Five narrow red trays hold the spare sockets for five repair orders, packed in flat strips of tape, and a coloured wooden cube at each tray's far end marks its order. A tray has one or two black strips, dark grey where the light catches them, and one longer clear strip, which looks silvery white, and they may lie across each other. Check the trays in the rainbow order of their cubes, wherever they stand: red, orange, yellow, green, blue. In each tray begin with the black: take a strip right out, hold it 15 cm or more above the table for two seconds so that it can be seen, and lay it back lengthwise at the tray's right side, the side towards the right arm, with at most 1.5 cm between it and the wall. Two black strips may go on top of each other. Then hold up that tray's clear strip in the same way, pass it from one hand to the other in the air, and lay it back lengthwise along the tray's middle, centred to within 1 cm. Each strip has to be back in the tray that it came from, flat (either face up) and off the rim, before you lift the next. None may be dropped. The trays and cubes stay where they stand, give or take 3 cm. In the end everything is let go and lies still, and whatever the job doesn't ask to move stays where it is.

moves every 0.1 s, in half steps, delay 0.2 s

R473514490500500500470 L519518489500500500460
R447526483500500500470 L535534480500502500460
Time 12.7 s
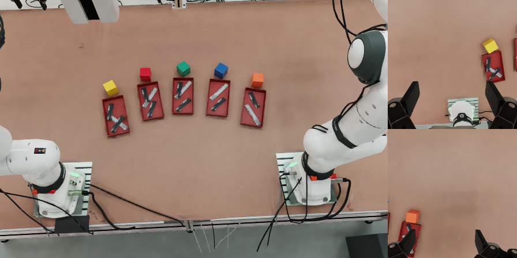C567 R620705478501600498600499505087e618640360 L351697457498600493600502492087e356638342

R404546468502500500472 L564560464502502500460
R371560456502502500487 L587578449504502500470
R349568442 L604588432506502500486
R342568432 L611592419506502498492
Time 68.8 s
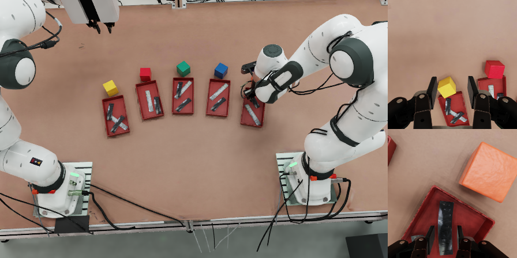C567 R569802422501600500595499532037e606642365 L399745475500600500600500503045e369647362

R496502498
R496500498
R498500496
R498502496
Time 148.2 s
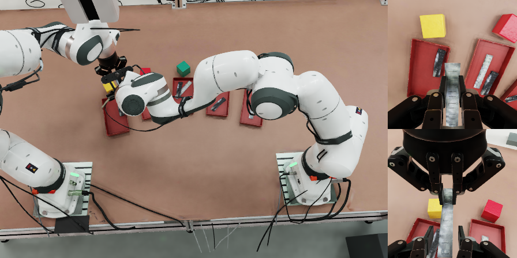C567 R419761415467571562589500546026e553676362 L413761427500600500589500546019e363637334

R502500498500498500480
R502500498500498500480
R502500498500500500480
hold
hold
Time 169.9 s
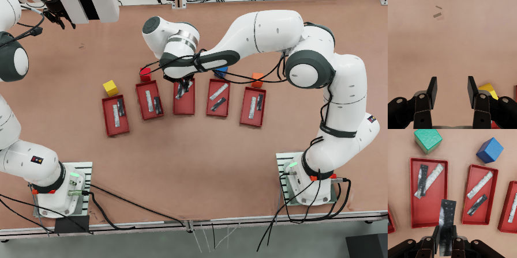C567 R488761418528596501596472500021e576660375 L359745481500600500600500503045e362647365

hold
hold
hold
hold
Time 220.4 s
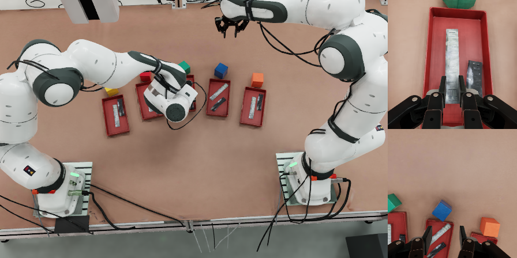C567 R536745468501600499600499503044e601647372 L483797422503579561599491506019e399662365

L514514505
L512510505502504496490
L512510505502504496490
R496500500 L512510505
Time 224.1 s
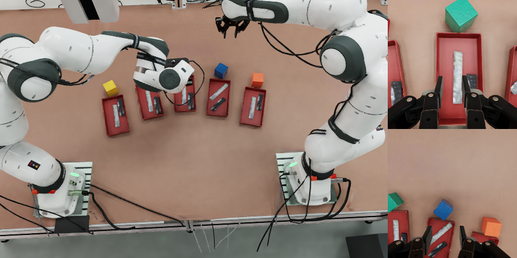C567 R536745467500600500600500504044e602646371 L477777431504589546600493505035e385653364

R495518480500508498493 L389440573454504503500
R493534457500518498493 L393438571454504505500
R485564423500532498494 L408436568456504503500
R482586397502542498500 L422434567458504501500
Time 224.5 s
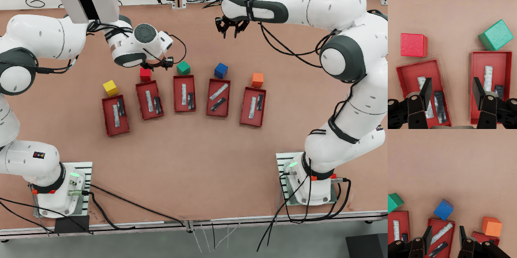C567 R535745467500600499600500501041e601646371 L456768445501597525600497505058e372649364

R482600377504548500500 L449446553462504498500
R488602365506552500500 L471460540466504496500
R497596360506554498500 L503482520474504492500
R501590358506556498500 L524498507481504491500
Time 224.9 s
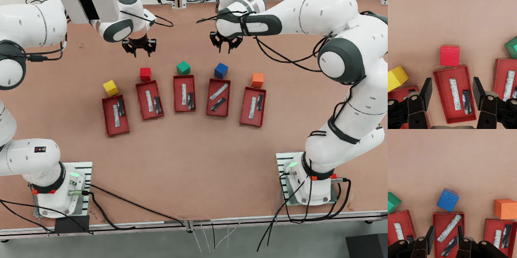C567 R530759454501600497598498480037e599646370 L438759455496599510600503505058e366648366

R503588360506556498500 L534506498485504491500
R503588362508554499500 L534506494487502491500
R504582376508550501500 L530502496487502491500
R507578390508544499500 L526500498489502491500
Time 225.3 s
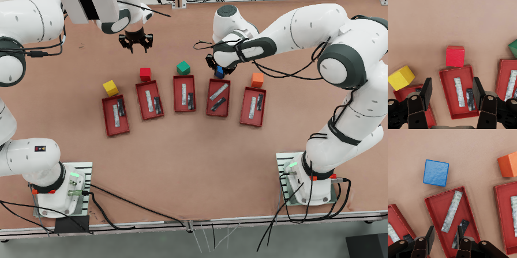C567 R526775435502600496588496453037e597645367 L436757457496600505600504504058e365650368

R511558419508534499500 L524500502490502493500
R514546443508524499500 L518502505494502496500
R514526471508514501500 L512502503
R515516489508506501500 L508502501
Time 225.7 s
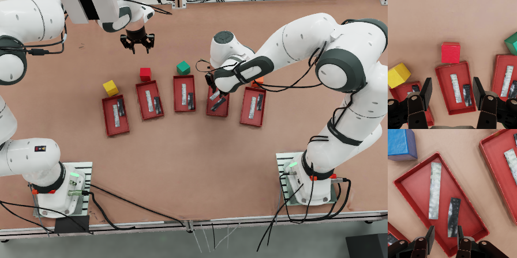C567 R524787419502600495574495433037e595645365 L438757457499600501600501504058e365651370

R514508499508500501500
R514506501508498501500 L498496498
R514504501508498501500 L494496500
R514504501508498501500 L494496500
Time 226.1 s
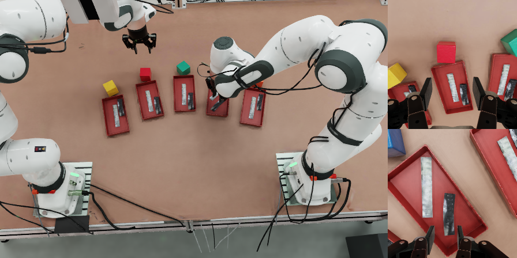C567 R524789416502600496571496429037e594645364 L440758457500600499600500503058e365652372

R514504497 L492496499
R510500497 L492496499
R506496496 L494496500
R504492498 L494496498
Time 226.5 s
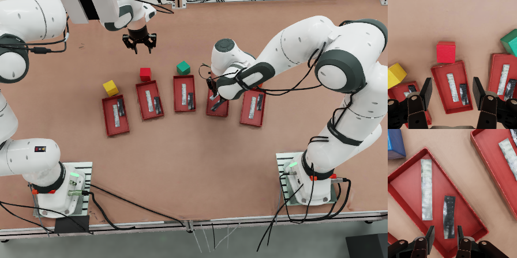C567 R525790416501600498571498430037e594645364 L441758457500600499600500503058e365652372

R502490500 L496496498
R504490500 L496496498
R504490500 L496496498
R504494498 L496496498
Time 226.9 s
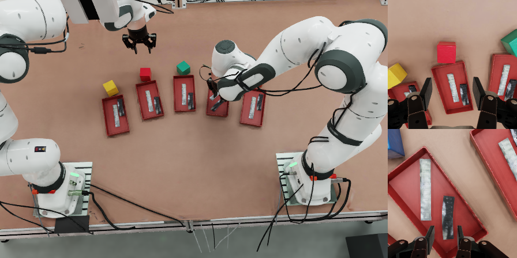C567 R525791416501600499571498430037e594645364 L440758457500600499600500503058e365652372

R504496498 L496498498
L496502496
L496504496
L496504496
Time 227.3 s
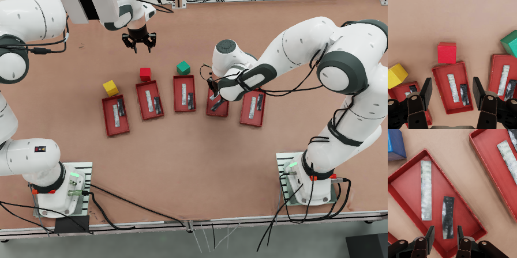C567 R525789416501600500571499430037e595644363 L440757457500600500600500503058e365652371

L498504498
hold
hold
hold
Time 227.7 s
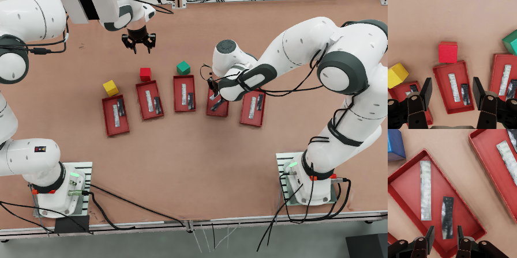C567 R526789416501600500571499430037e595644363 L440758457499600500600501503058e365652371

hold
R498518500
R498534502
R498550502
R494562504
R488564505
R484562505
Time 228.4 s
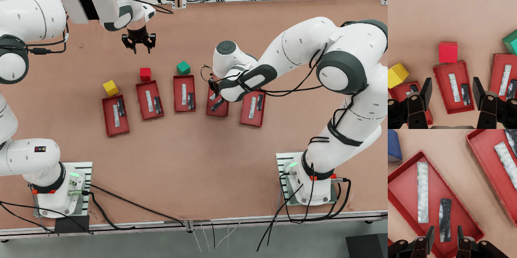C567 R527791416503600500571498430037e594645364 L440758457499600500600501503058e365652371

R484554507
R482542507
R481532509
R481524509
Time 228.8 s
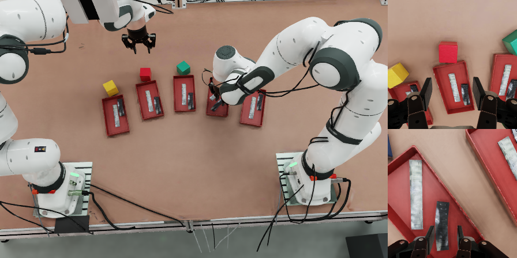C567 R528798415503600499571497430037e592647367 L440758457499600500600501503058e365652371

R481520511
R481518511
R481518509
R479518509
R479524509
R481528509
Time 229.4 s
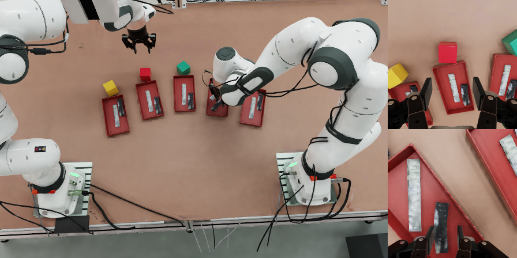C567 R528799415503600499571497430037e591648368 L440758457500600500600500503058e365652371

R488532507
R492530505
R494522506
R494514504
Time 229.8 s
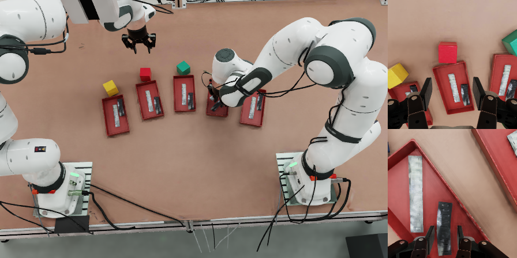C567 R526802416502600499571498430037e590649370 L440758457500600500600500503058e365652371

R492506503
R492504503
R492502503
R494502504
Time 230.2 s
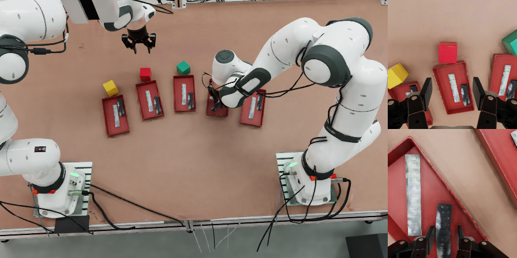C567 R527803416502600499571498430037e589650371 L440758457500600500600500503058e365652371

R494504504
R496504504
R498504502
hold
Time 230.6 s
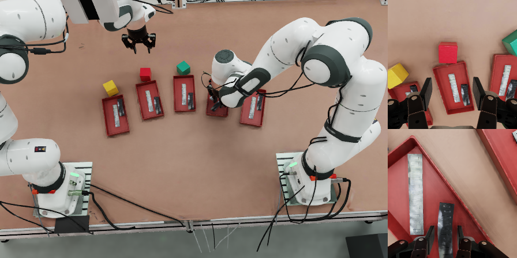C567 R526803416502600499571498430037e589650372 L440758457500600500600500503058e365652371

hold
hold
hold
R500502500498500500462
R500500500498500500462
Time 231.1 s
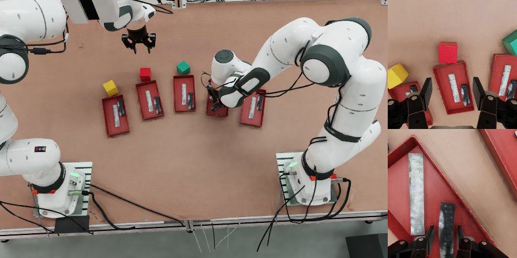C567 R525804416502600499571498430037e589651372 L440758457500600500600500503058e365652371

R502502498498500500464
R504502496498500500479
R504502496498500500479
R504502496498500500479
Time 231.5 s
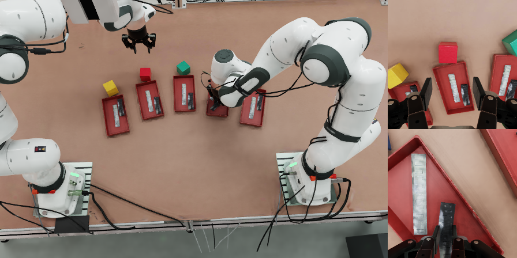C567 R525803417501600499571499430021e589651372 L440758457500600500600500503058e365652371

R504502496
R504502496
R504502496
R504502496
R504502496
R504502496
R504502496
R504502496
R504486496
R504470496
R506442494496490496490
R506414494496482494490
R506388496495470490490
R506370498497462488490
R508364497497456486490
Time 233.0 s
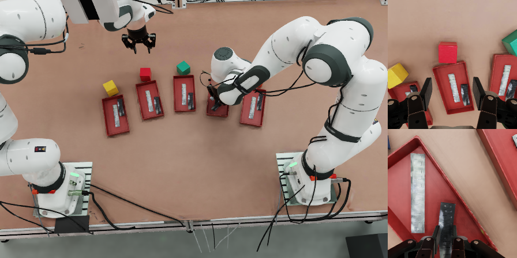C567 R526801416504600496574495433021e590650371 L440758457500600500600500503058e365652371

R508366495495454486490
R508372493495454486490
R508376493493452486490
R506378492493452486490
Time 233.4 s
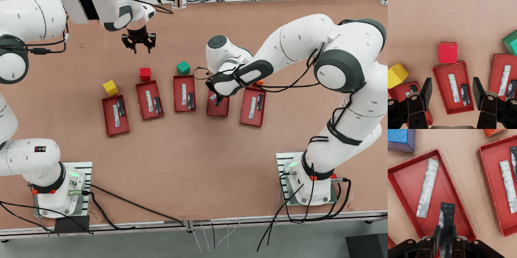C567 R527786416513599494586486451021e594645364 L440758457500600500600500503058e365652371

R506378494493452486490
R506384494495456488490
R506390496497460488490
R506416498501472492490
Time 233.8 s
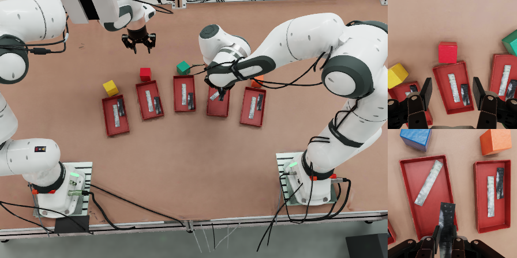C567 R528771415523597493594476476021e596642359 L440758457500600500600500503058e365652371

R506440500502482494490
R506458500504490496490
R506468500506492498490
R506470502506494498490
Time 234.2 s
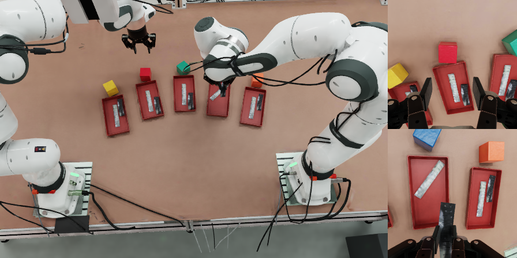C567 R528764414526596493595473485021e597641357 L440758457500600500600500503058e365652371

R506470502506494498490
R506470502506496498490
R504476500504496498490
R502484500
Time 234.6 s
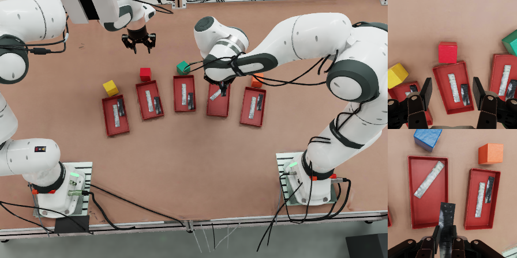C567 R529763415527596494595473487021e597641356 L440758457500600500600500503058e365652371

R502496500
R502504500
R502508500
R502508500
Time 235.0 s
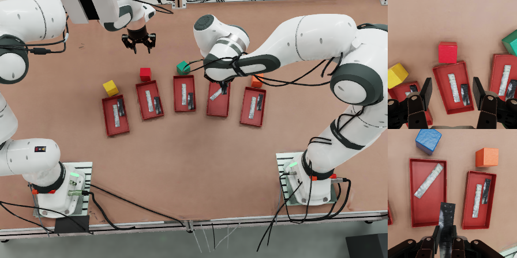C567 R529759415527596497595472488021e598640354 L440758457500600500600500503058e365652371

R502508500
R502508500
R500506502
R498506504
R498504504
R496504504
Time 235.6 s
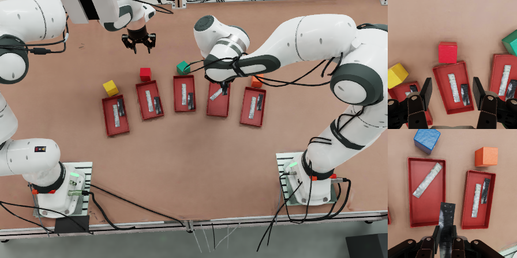C567 R530760414528596496595472488021e598640354 L440758457500600500600500503058e365652371

R496504502
R496504502
R496504502
R494504502
R494502502
R494500502
R496500502
R496498502
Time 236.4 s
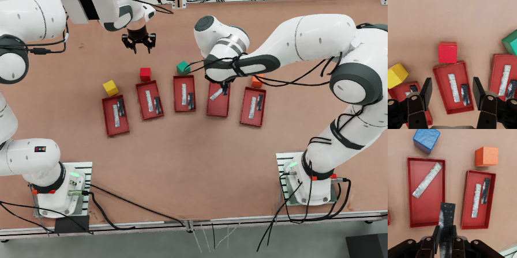C567 R530760414528596496595472488021e598640354 L440758457500600500600500503058e365652371

L500502498e502500500
L500510496498500500500e508500499
L499520492496500502500e520502497
L497530490494500504500e534502494
L497536488494504506500e549502489
L499534488496506508500e557500482
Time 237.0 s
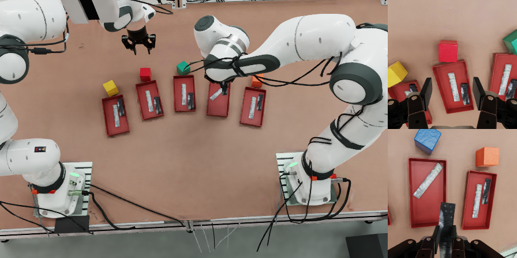C567 R529760415527596496595472488021e598640354 L439759456500600498600500504058e366652371

L499522492498506508500e564496474
L498506496500504506500e564492464
L498490504502504504500e561488458
L499474508506504500500e555486453
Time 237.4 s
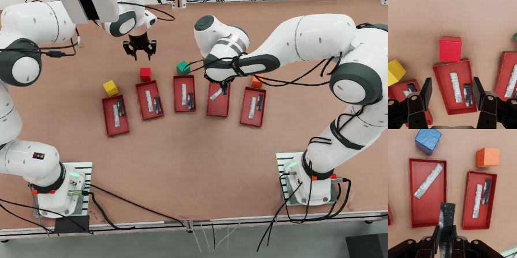C567 R529760415527596496595472488021e598640354 L439767454497600494600503505058e373653370

L503464512508506499500e549486451
L505456514508506497500e541486452
L507454512508506497500e535486454
L509456511508506497500e529488460
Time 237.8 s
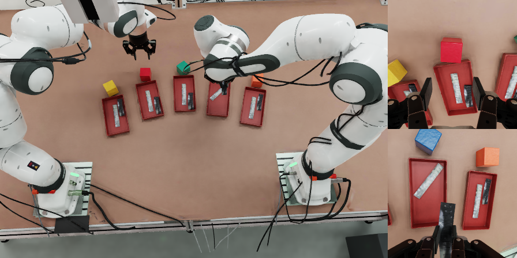C567 R529760415527596496595472488021e598640354 L438765455497600495600503505058e380652365

L509460509508506497500e522490465
L510470505506506496500e516492475
L508480502504506498500e509494483
L506488498
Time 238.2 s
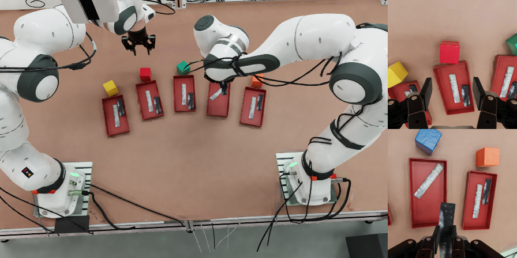C567 R529760415527596496595472488021e598640354 L439760457499600498600501506058e384650360

L504490498
L504492498
L504492498
L504492496
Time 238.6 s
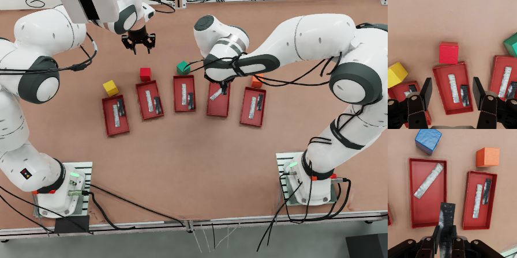C567 R529760415527596496595472488021e598640354 L439759457499600499600501506058e385650359

L504494496
L502496496
hold
hold
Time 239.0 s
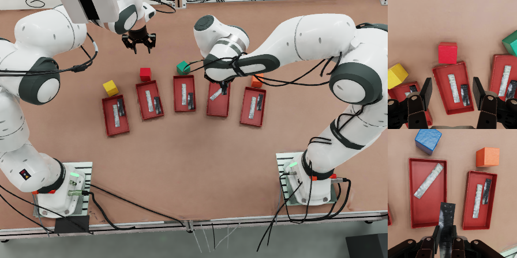C567 R529760415527596496595472488021e598640354 L440758457500600500600500503058e386650358

L496502500
hold
hold
hold
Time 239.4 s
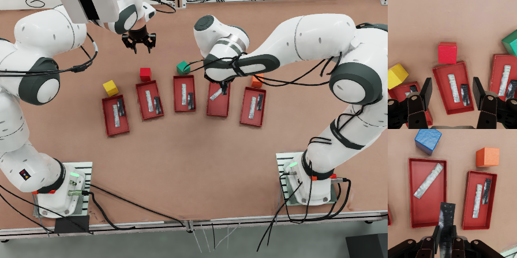C567 R529760415527596496595472488021e598641355 L440758457500600500600500503058e386650358

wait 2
R500526500
R502552500
R502580500
R502602502
R504610504
R506612504506502502490
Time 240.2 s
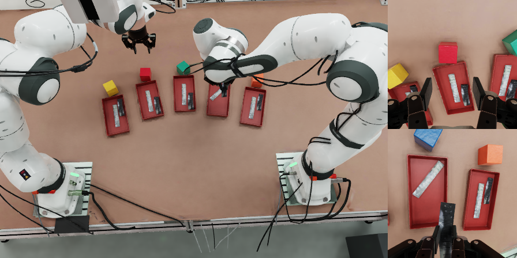C567 R529767414528596494595471489021e596642358 L440758457499600500600501503058e386650358

R508608504506504502490
R508604504506504502490
R506578502506502502490
R506570502506502502490
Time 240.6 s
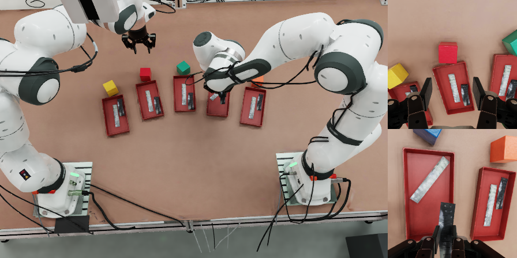C567 R530783414528596494595471489021e592646365 L440758457500600500600500503058e385650358

R506562502506502502490
R506556502506502502490
R508552501506502502490
R506540500506500502490
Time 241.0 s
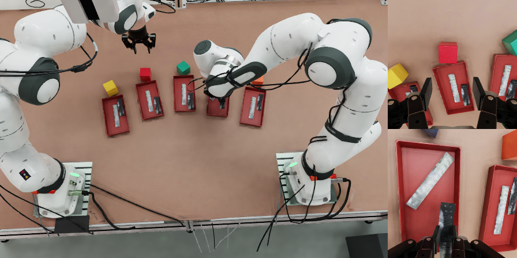C567 R530791414528596494595471489021e589649370 L440758457500600500600500503058e385650358

R508534501506500502490
R510528501506502502490
R510524501506502502490
R512524501506502504490
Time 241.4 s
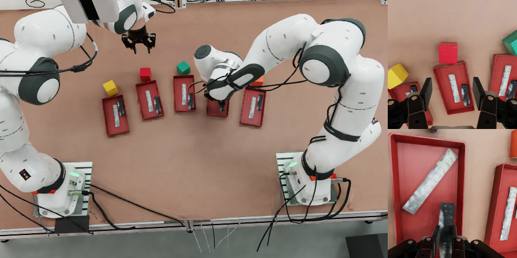C567 R530797414529596494595471489021e587652373 L440758457500600500600500503058e385650358

R510522499506500504490
R510518499506500502490
R512514499506502502490
R508510499506502502490
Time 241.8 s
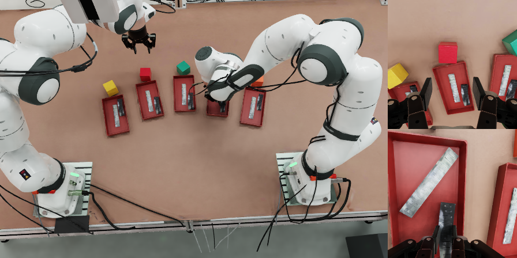C567 R531800414528596494595471489021e587653374 L440758457500600500600500503058e385650358

R508508499506502502490
R506510498506500502490
R506514498508500504490
R506514498506502504490
R508512499506502502490
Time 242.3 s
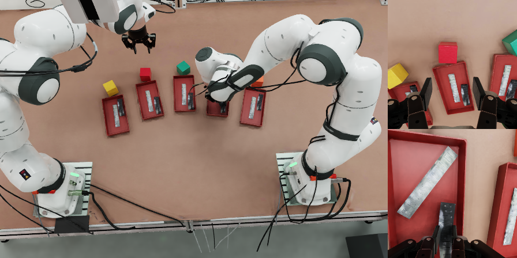C567 R531801414529596494595471489021e587653374 L440758457500600500600500503058e385650358

R508510499506502502490
R506508500506502502490
R506506500506502502490
R504506500506500502490
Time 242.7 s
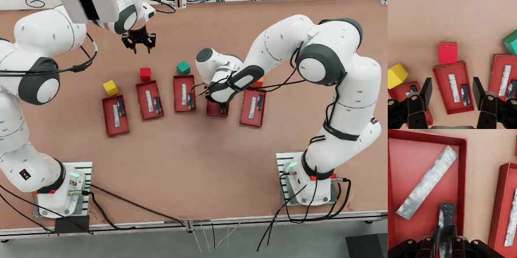C567 R532801414529596494595471489021e586653375 L440758457500600500600500503058e385650358

R506504498
R504502496
R504498498
R504498498
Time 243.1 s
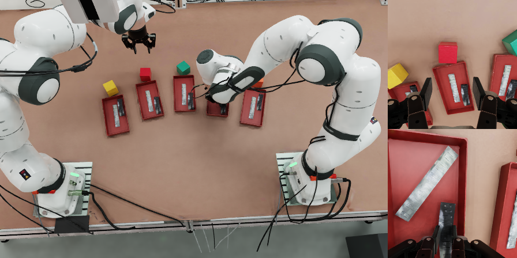C567 R532802414528596496595472488021e586653374 L440758457500600500600500503058e385650358

R504498498
R504498498
R506498496
R510498497
R510498497
R510498497
R510498497
R510498497
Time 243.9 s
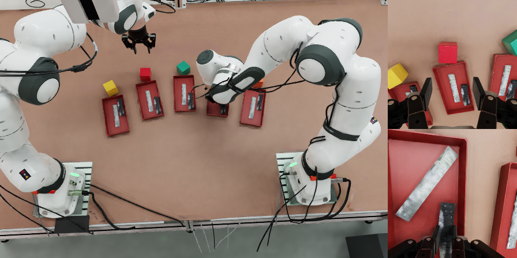C567 R532802414528596496595472488021e586653374 L440758457500600500600500503058e385650358

R508498497500500500514
R506496496500500500506
R506496496500500500506
R506498496
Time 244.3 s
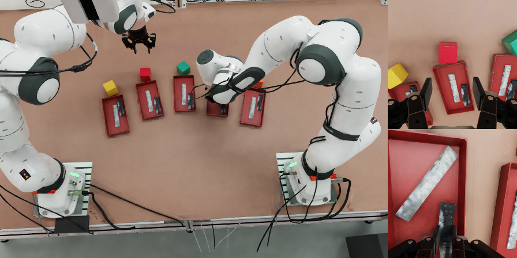C567 R532802414528596496595472488024e586653374 L440758457500600500600500503058e385650358

R504480496
R502462496
R500438498502512504500
R496414498503522508500
